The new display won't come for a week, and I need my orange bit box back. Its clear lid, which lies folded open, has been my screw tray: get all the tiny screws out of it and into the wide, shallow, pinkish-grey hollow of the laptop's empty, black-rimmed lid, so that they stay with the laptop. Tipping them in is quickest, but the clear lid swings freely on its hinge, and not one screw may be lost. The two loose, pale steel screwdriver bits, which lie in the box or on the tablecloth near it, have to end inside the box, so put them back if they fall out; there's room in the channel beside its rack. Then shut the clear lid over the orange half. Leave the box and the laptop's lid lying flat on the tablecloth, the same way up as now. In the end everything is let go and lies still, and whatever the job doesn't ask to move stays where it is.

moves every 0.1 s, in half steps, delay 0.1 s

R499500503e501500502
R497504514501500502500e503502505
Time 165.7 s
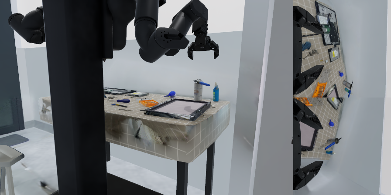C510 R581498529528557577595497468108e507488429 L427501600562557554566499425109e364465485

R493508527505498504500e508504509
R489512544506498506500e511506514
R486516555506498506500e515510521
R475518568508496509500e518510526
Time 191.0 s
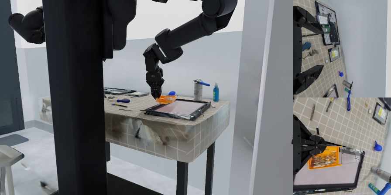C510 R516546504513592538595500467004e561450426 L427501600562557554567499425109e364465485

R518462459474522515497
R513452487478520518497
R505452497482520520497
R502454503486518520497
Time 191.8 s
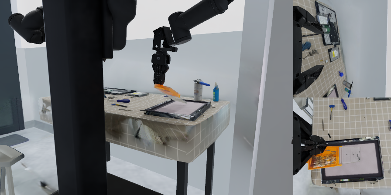C510 R516530497490599511579515441004e569430429 L427501600562557554567499425109e364465485

R509474495499514517497
R512476493499512514497
R515478491501512513497
R514480492502512515497
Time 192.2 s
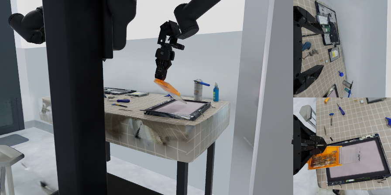C510 R517525496478597513570525434004e570414430 L427501600562557554567499425109e364465485

R516482488502512515497
R519482489505510516497
R519482489506508518497
R522484489506508518497
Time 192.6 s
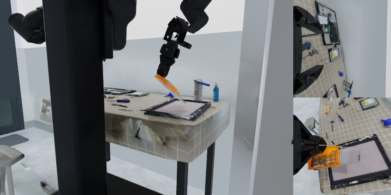C510 R518520495466592519562538431004e567400431 L427501600562557554567499425109e364465485

R522486489507508519497
R518494491503506510497
R512502493
hold
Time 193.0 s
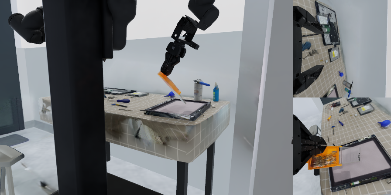C510 R521519494459588524556545430004e565394431 L427501600562557554567499425109e364465485

hold
hold
hold
hold
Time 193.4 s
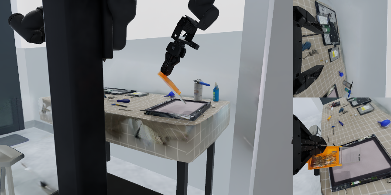C510 R521519494459588524556544430004e565394431 L427501600562557554567499425109e364465485

hold
hold
R510492497506506515497
R518482494515510529497
R531486486516514527497
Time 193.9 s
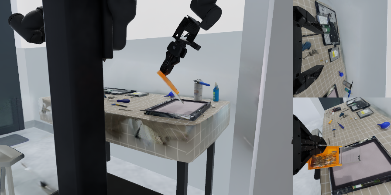C510 R521517494452583529550552431004e564393430 L427501600562557554567499425109e364465485

R529488485516514527497
R525494480517514529497
R525496483517514529497
R520500483517514529497
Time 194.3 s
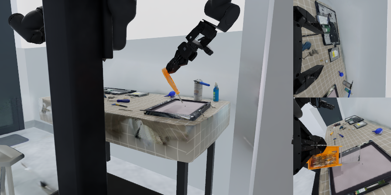C510 R526514492440566545530571436004e564394429 L427501600562557554567499425109e364465485

R520502486516514527497
R517508485516514527497
R515510486517514529497
R512514488517514529497
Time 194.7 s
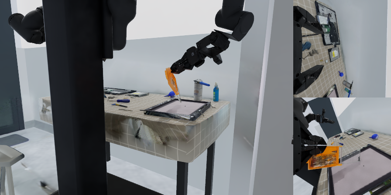C510 R531513490433542561505585447004e567406427 L427501600562557554567499425109e364465485

R511516491519514528497
R508518493519514528497
R504520495519516528497
R499520498521516527497
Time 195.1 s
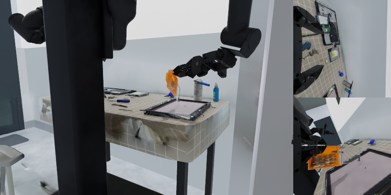C510 R533515489433521572485590460004e568419427 L427501600562557554567499425109e364465485

R493522500522516524497
R489522504523516519497
R482520506524516516497
R476518507521516511497
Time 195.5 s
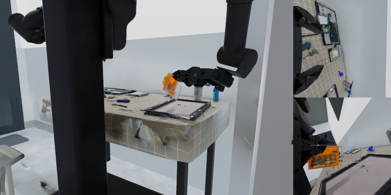C510 R533518490441497581468592479004e567435427 L427501600562557554567499425109e364465485

R472518507520514507497
R469516511520510502497
R467520515519506496497
R470522513518500491497
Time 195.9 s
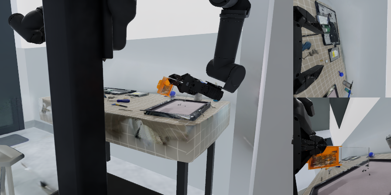C510 R527522493448482584465594498004e563447427 L427501600562557554567499425109e364465485

R474524511519494489497
R482522513520488486497
R490518518520484483497
R500512519520484483497
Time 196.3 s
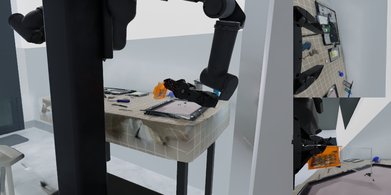C510 R522526494441478578473596507004e561454429 L427501600562557554567499425109e364465485

R500508516521484485497
R503508517522484482497
R506506518521486481497
R509506518521492481497
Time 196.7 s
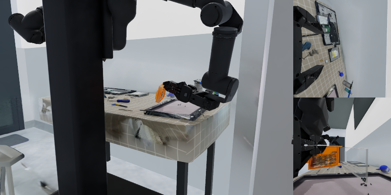C510 R522528496429476566484597518004e560459433 L427501600562557554567499425109e364465485

R506508518521496481497
R504508519519498477497
R505508520516500476497
R508504521512502474497
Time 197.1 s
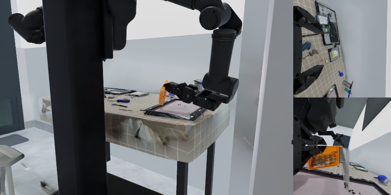C510 R524530500423480560501595532004e561460434 L427501600562557554567499425109e364465485

R508504521511504472497
R508500521509506472497
R506498522506506471497
R508496521505506469497
